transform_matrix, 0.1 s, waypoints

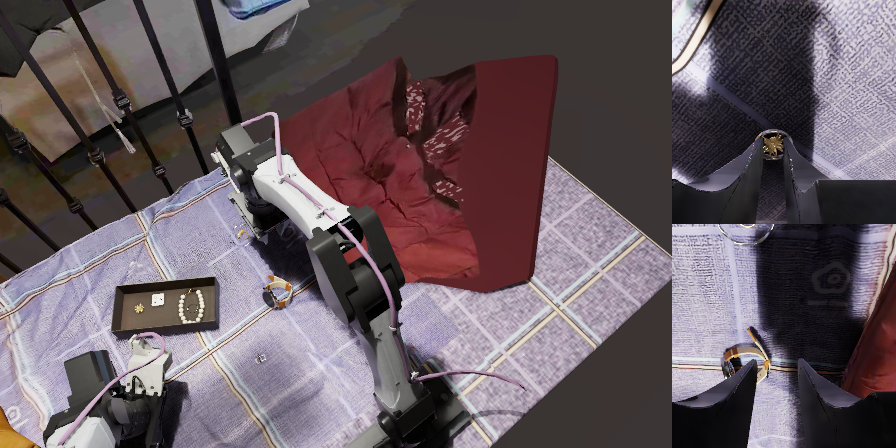R 430 -220 114, 25 0 -97, -1 -100 0, 30. L 257 144 36, 15 -22 -96, -71 -71 5, 15. Camera -37 -30 958, 41 -31 -86, -60 -80 0
right matrix: 0.967 -0.006 0.254 0.430 -0.006 -1.000 -0.001 -0.220 0.254 -0.001 -0.967 0.114; gripper: 0.030
left matrix: 0.691 -0.706 0.155 0.257 -0.672 -0.706 -0.223 0.144 0.267 0.050 -0.962 0.036; gripper: 0.015

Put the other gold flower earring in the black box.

right matrix: 0.969 -0.006 0.248 0.429 -0.006 -1.000 -0.002 -0.221 0.248 0.000 -0.969 0.113
left matrix: 0.694 -0.705 0.149 0.255 -0.672 -0.708 -0.219 0.145 0.260 0.052 -0.964 0.038; gripper: 0.008
